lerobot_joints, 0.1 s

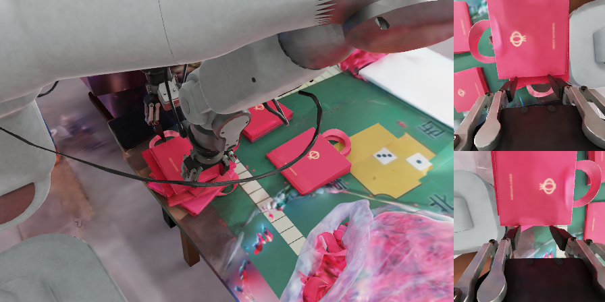R joints 38 55 -117 117 74 -26 8, 317 -94 93, 11 22 -97, 99 -12 9, 62. L joints -36 -62 112 -111 -63 28 5, 335 61 91, 5 -21 -98, -99 11 -8, 61. Camera 20 -568 778, 40 55 -73, 81 -59 0
{"right_j1.pos": 38.5, "right_j2.pos": 55.2, "right_j3.pos": -117.5, "right_j4.pos": 117.4, "right_j5.pos": 73.9, "right_j6.pos": -26.0, "right_j7.pos": 7.8, "right_grip.pos": 61, "left_j1.pos": -36.1, "left_j2.pos": -62.2, "left_j3.pos": 111.8, "left_j4.pos": -111.1, "left_j5.pos": -62.8, "left_j6.pos": 28.4, "left_j7.pos": 4.8, "left_grip.pos": 61}

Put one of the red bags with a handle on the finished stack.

{"right_j1.pos": 42.4, "right_j2.pos": 53.8, "right_j3.pos": -117.1, "right_j4.pos": 120.4, "right_j5.pos": 74.7, "right_j6.pos": -27.0, "right_j7.pos": 6.5, "right_grip.pos": 60, "left_j1.pos": -39.5, "left_j2.pos": -61.0, "left_j3.pos": 111.1, "left_j4.pos": -113.9, "left_j5.pos": -63.5, "left_j6.pos": 29.0, "left_j7.pos": 6.1, "left_grip.pos": 61}
